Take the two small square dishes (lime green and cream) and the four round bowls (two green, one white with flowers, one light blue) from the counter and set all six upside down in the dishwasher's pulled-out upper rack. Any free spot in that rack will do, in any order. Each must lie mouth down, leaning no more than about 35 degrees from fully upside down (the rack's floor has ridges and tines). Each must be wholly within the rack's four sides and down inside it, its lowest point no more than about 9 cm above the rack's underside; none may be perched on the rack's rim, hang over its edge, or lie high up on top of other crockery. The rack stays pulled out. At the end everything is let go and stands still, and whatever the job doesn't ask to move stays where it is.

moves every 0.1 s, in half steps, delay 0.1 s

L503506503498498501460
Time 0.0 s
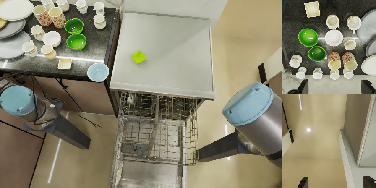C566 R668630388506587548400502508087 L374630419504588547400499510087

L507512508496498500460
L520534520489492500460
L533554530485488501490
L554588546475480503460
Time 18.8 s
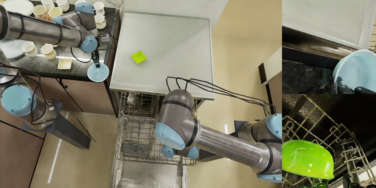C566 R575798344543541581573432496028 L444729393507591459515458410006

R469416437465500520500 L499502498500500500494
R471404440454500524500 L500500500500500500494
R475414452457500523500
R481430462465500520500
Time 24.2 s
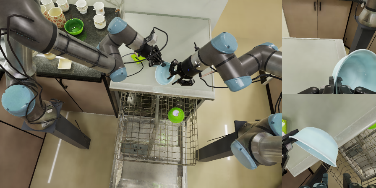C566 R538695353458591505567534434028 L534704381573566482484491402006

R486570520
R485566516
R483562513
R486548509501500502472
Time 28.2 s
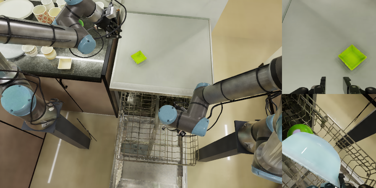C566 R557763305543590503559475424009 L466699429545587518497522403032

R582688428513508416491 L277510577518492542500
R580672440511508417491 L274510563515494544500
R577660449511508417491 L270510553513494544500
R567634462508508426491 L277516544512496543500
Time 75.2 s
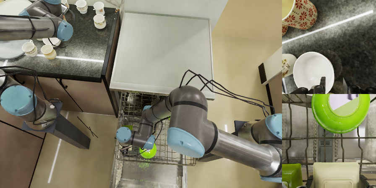C566 R483811299500600500493500400070 L385716434471595511589531466033

L496504500
L497504499
hold
hold
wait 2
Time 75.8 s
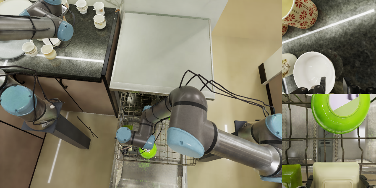C566 R483811299500600500493500400070 L384717434471595511589531466033

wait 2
R500502500 L500504500
R500506500 L498508501
R499516498 L494524502
R499526498 L491540504
R497532499 L487550505
R497534499 L485558506
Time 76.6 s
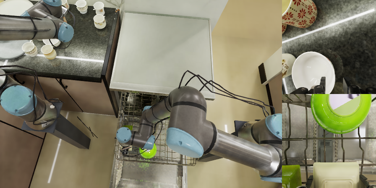C566 R483814299500600500493500400070 L383721434471595511589531466033

R497528499 L485554506
R499522498 L485550506
R499516498500500500514 L489538504
R499512498500500500512 L491528504
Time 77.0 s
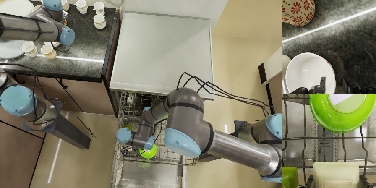C566 R483816299500600500493500400070 L381727435471595511589531466033

R499502498500500500512 L494518502500500500468
R499494498500500500512 L496510501500500500468
R499474498500500500512 L498506501500500500468
R499456498
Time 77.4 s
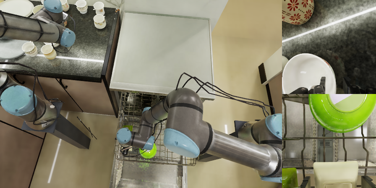C566 R483817298500600500493500400082 L381729435471595511589531466020

R497424499 L500502500500500500480
R497400499 L500500500500500500495
R497380499 L500500500500500500495
R499368498 L500500500500500500495
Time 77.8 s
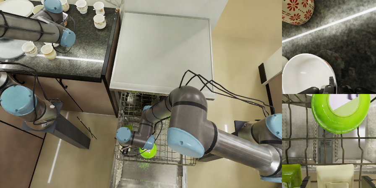C566 R483808299500600500493500400082 L381729435471595511589531466006

R499384498
R499406498
R500436500
R500462500
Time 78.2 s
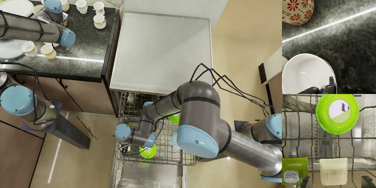C566 R483795299500600500493500400082 L381729435471595511589531466006

R500478500
R499488498
R499492498
R499494498
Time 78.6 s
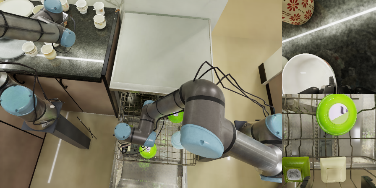C566 R483792299500600500493500400082 L381729435471595511589531466006

hold
hold
hold
hold
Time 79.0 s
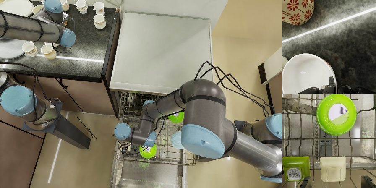C566 R483792298500600500493500400082 L381729435471595511589531466006

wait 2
R503496503501500502505 L500494500
R507490506500500506505 L500488500
R517470517502502516505 L507468497499500498495
R530450527503502525505 L515448494500500496495
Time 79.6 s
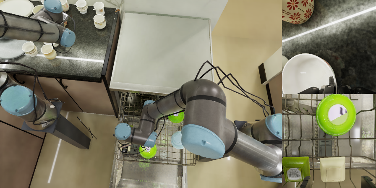C566 R484791298499600500493500400084 L381728434471595510589531466006

R545418545504506539500 L539424485498500488495
R560394561504508550500 L562408476497498480495
R571370580501510558500 L600404470497498469495
R579354594498512563500 L630406465497496463495
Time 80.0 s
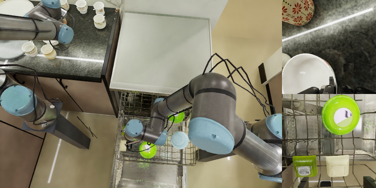C566 R490779306479598502489500401087 L387718432478597509591524466006

R584342603497514565500 L665422473502494454495
R586336608495514566500 L690438481504492449495
R589330605499514565500 L709452493510490447495
R593326599501514564500 L722462503514490446495
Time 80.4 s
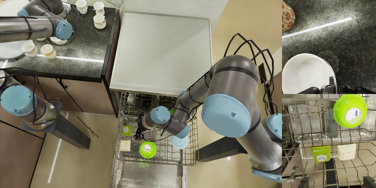C566 R499762317457590502485495401087 L405711429494599509595508469006

R597320585505512562500 L731466504515490443495
R601316573510510560500 L734468501515490443495
R605312556516508558500 L734466490511490440495
R608310542519508557500 L733464477507492440495
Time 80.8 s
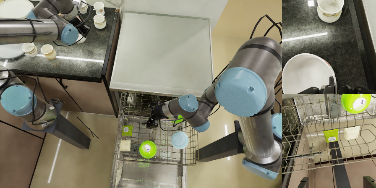C566 R512738328433574507481493402087 L436707430520597516595485474006

R606308530523506555500 L729458462502494439495
R604308520527506554500 L727452450501496440495
R592310527528508556500 L719446434496498439495
R579312538526510557500 L714440421494500438495
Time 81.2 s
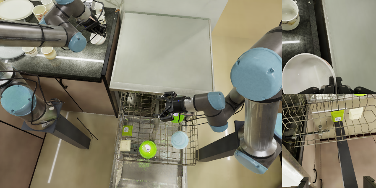C566 R523718331420558515480497402087 L460703426540590518590465475006

R560322563524512562500 L705434403490502440495
R547328585520512565500 L698430390485506439495
R537346604519510568500 L686424376482508441495
R531362615517508566500 L675420365478512442495
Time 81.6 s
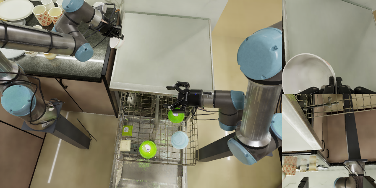C566 R530696339408533524475500403087 L485695414562578513578442477006

R531388608515506561500 L661418351474516443495
R530412596514504553500 L651414340472518444495
R527440571511500539500 L633412327469522446495
R524460551508500527500 L621410317467524446495
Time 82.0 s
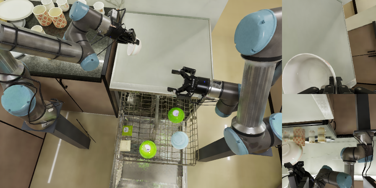C566 R533682352404507527473499404087 L504685396579562502561423480006

R516478530506500515500 L600412314466526451495
R509490518504500509500 L586416315465528453495
R506496511 L567426333470526460495
R502500506 L553436353472524466495
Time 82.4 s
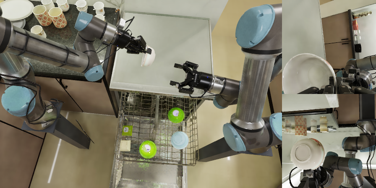C566 R535679356404500527473500404087 L516675375589543485541410486006

R501500504 L536452388480518476495
L524464418485514482495
L515476449491508488495
L508486471495504493495
